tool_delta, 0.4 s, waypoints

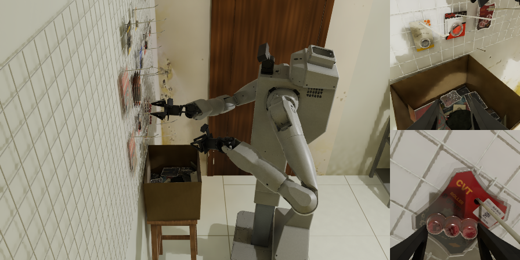R -229 998 1663, -99 -12 -7, 1 -55 83, 54. L -5 1108 1504, -84 28 47, 49 1 87, 32. Base. Camera 2355, 0 56 83, 100 0 0

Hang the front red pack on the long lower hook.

R509503466500499500493 L500500500500499500499 B500500500
